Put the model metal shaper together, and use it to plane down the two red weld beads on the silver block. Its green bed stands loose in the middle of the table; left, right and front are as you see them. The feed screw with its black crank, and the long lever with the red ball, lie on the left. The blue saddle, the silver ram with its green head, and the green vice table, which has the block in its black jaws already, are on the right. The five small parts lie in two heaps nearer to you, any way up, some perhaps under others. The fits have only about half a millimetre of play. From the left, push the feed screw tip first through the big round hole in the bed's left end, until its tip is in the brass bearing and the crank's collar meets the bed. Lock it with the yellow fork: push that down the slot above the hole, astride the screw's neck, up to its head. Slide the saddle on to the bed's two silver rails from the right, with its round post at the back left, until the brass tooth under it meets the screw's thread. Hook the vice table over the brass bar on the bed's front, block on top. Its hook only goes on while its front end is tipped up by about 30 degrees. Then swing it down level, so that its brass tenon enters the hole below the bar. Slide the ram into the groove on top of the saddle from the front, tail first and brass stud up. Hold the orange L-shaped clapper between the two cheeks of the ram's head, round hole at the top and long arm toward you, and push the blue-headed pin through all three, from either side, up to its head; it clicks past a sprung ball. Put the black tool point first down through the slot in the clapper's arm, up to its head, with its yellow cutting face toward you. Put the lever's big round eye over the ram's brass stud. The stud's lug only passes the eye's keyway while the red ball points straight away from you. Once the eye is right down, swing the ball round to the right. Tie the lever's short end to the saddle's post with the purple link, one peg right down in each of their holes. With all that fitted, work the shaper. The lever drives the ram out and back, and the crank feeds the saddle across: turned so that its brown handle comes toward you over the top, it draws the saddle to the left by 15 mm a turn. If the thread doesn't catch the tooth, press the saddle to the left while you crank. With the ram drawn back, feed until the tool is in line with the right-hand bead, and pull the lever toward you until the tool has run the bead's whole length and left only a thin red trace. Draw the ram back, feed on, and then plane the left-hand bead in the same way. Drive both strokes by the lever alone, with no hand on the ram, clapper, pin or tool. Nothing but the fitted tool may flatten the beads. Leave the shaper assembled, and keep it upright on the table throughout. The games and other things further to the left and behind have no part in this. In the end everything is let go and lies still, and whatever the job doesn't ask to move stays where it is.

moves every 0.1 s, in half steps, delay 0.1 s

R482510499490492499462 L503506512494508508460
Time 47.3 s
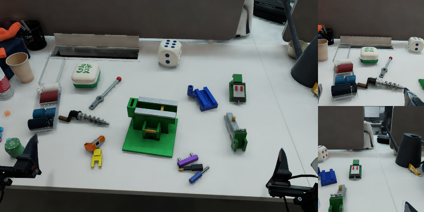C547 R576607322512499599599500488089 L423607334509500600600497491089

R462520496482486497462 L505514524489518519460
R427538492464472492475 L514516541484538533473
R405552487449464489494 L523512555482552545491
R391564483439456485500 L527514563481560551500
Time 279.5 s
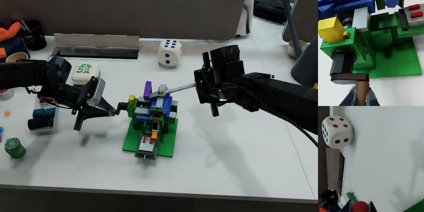C547 R529620388476562575520579441019 L469634372586551500485525405014

R494500498
R496498498
R496500498
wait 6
R504500502500498500514
R510500503500498500512 L498500500
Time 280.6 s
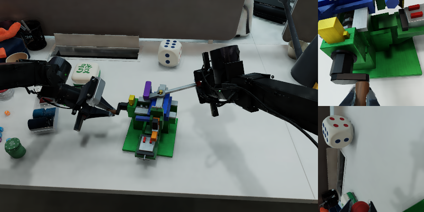C547 R528620388476562575520579442019 L469634372586551500485526405014

R510500503500500500510 L498504498
R528502509502508492500 L498510494
R535504510501512490500 L498516498
R535504510502512492500 L498522500
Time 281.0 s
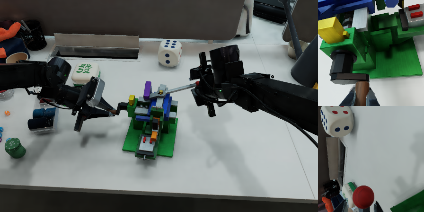C547 R525620387468561573520579442030 L469634372586550500485527405014

R535504510502512492500 L500528506
R533504510502512492500 L501532512
R524504509502510492500 L501532520
R514504505502506494500 L501530528
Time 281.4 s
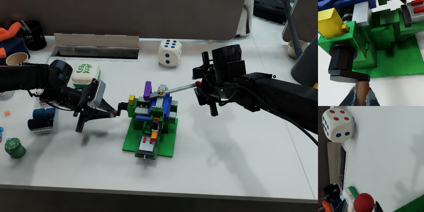C547 R527620387472561574519579442030 L469637373587549500485526405014

R506504504 L502522532500498506490
R502502502 L502516534500498506490
R498502500 L502506534500498506490
R496502500 L502500534498498506490
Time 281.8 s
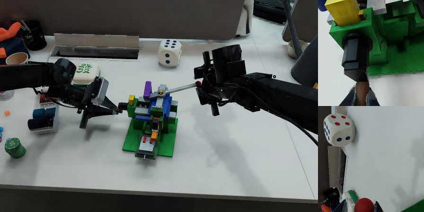C547 R528620388474561575520579442030 L470639379587549500485527405014

R496504502 L502494530498498506490
R496504502 L501490528
R498502502 L501486522
R496504502 L499482520
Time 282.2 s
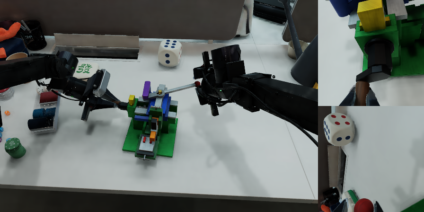C547 R528620388474561575520579442030 L471636383587549499485525404014

R496502502 L499476516504500506490
R496502502 L499474510504500504490
R496502502 L498472504506498504490
R496502502 L496468498506498504490
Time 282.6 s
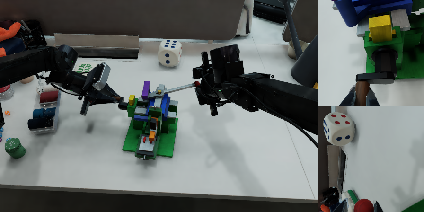C547 R528620388474561575520579442030 L471632384586550498485523404014

R496502502 L495468488506498504490
R496500500 L495474482
L495486484
L495496488
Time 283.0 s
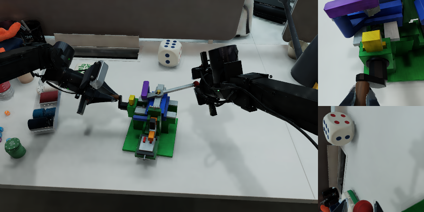C547 R527620388474561575520579442030 L470627381586551499485524404014

L496500494
hold
hold
hold
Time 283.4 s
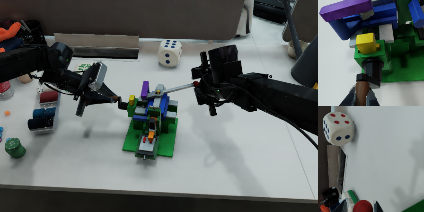C547 R527620388474561575520579442030 L470627379586551500485526405014

hold
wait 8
R500500498498502500470 L498500502
R502500496498502500470 L498500504
R504502496500502500483
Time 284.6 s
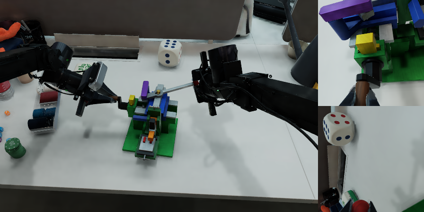C547 R527620388475561575519579442018 L470627379586551500485526405014

R502500498500502500483
R503500488500508500482
R507500480500516500490
R510498467500526498490
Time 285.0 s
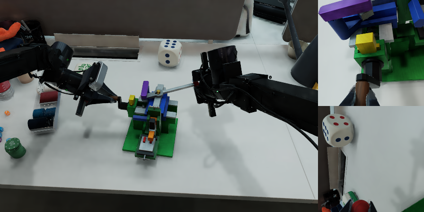C547 R527620387477561576517579441019 L470627379585552500485525405014

R510500461500530498490
R510500455500534500490
R510502453500534500490
R508502454500534500490
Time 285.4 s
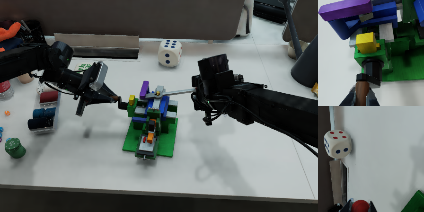C547 R528620380492561579507579439019 L470627379585552500485525405014

R506502454498532500490
R504502458498530500490
R504504460498528500490
R502504462498526500490
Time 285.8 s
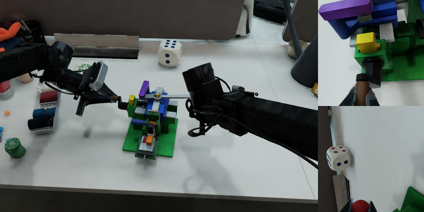C547 R528619373508561579496580440019 L470627379585552500485526405014

R502504464498524500490
R500502466498522500490
R500502466498522500490
R500500466498522500490
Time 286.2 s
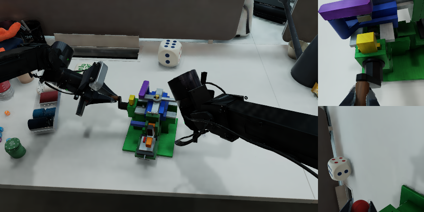C547 R528619367519561577487580441019 L470627379585552500485526405014

R498502466498524500490
R496502464500526498490
R496502462500528498490
R496502466500526500490
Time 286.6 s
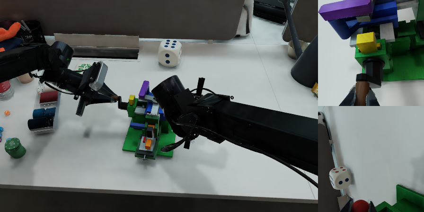C547 R526619362530561574479580443019 L470627379585552500485526405014

R496502470500522500490
R501502480500514500490
R503502490500506500490
R508500506500494498490
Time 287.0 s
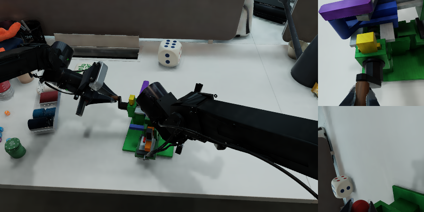C547 R525619357538561570472579446019 L470627380585552500485526405014

R511500517500486498490
R514500535498472498490
R514498547498462498490
R513498555500458496490
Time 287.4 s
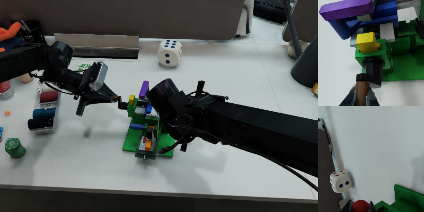C547 R527620361529561573477579443019 L470627380585552500485526405014

R511496556502456496490
R507496556502456496490
R505496556502456496490
R501496556502456496490
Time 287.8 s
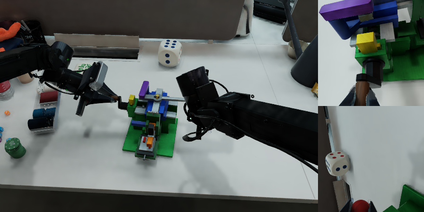C547 R528620372508562578493579439019 L470627380585552500485526405014

R499498558502456498490
R495498558502454498490
R493498558502454498490
R492496546502462498490
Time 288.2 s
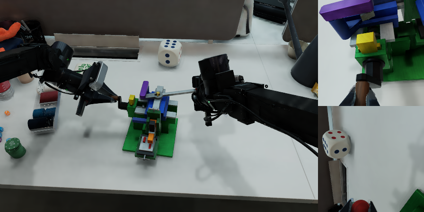C547 R528620382486562577509579439019 L470627380585552500485526405014

R492498534502470498490
R495498518502484498490
R498498506502494498490
hold
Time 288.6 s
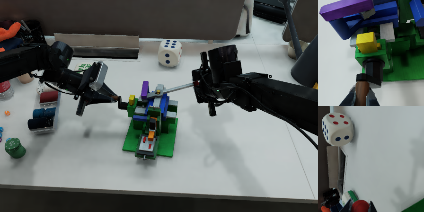C547 R527620388475562575519579441019 L470627380585552500485526405014

hold
R500498502500498498514
R500498504500498498512
R498500502500498500510 L500494496
L500492492
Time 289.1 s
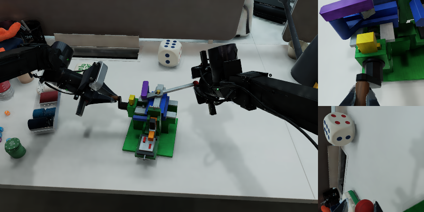C547 R527619389475561575520579442029 L470627379586552500485526405014

R498504500 L497492484
R496504500 L497492480
R496502500 L497496478
R496500500 L495500474
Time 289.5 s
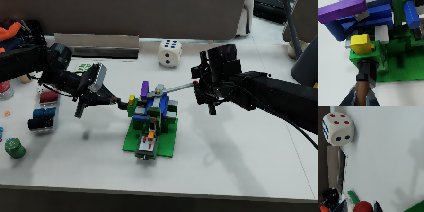C547 R527620389475562575520579442029 L470627377586551500485525404014

R496500500 L495506472
R494500500 L494512470
R496500500 L495520472
R496500498 L495528476
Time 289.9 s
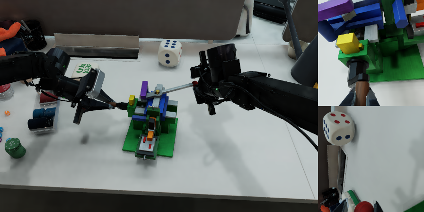C547 R526620389474561575520579442029 L469628374586551502485528405014

R496500500 L497534482
R496502500 L495540488494500504490
R496502500 L496546496494500506490
L496554502494500508490
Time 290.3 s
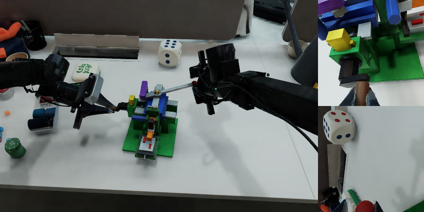C547 R526620389474561575520579442029 L469630372587548502486529406014

L499558512495498510490
R498500500 L499554524499498514490
L500540534503498514490
R498502500 L502530536503498512490
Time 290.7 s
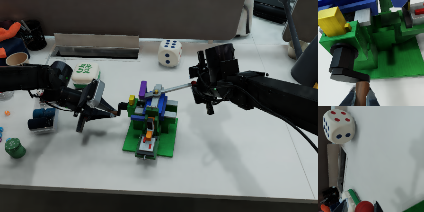C547 R525620389474561575520579442029 L469637374588547499486525404014

R496502500 L502518538503498510490
L502510538503498510490
L502502532501498510490
R498500500 L499500526499498510490
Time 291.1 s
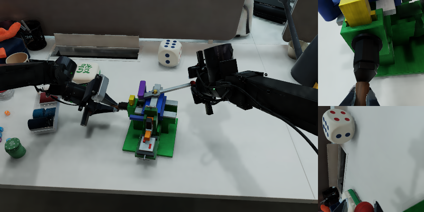C547 R525620389474561574520579442029 L470638380588548500485527405014

R496500500 L499498520495498510490
R496500500 L499496518497498510490
L499490516501498510490
R496500500 L499484516504498510490
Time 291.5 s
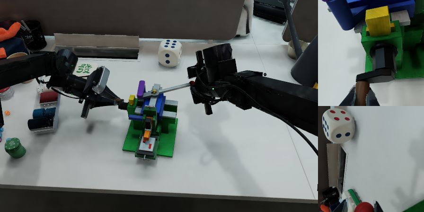C547 R524620389474561574520579442029 L471634384588548498485524404014

L497480510506498510490
R496500500 L496476506508500508490
L496472498508500508490
R496500500 L494468492508498508490
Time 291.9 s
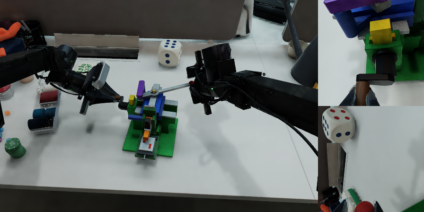C547 R524620389474562574520579442029 L471630383587549498485522404014

L493474484508498508490
R496500502 L493478480508498506490
L493484476508498506490
L493490472506500504490
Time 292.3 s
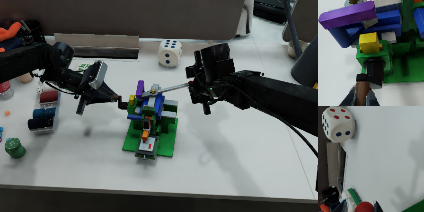C547 R523620389474562574520579442029 L470627379587550499485523404014

R498500500 L493498472
R496500500 L492502470
L493510472
R496500500 L495518474
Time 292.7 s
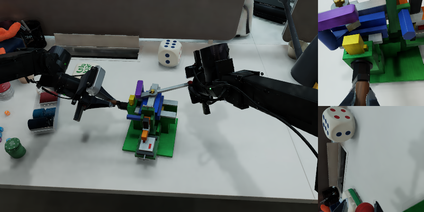C547 R523620389474562574520579442029 L469627375586550500485526405014

L497520482
L497522490
L496516492
L496516492496498506490
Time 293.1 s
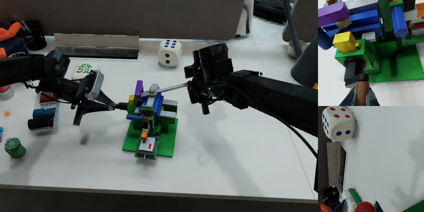C547 R522620389474562574520579442029 L469629373587549501485528405014

L496516492496498506490
L496516494496498508490
L496516494494498508490
L496516494494498508490
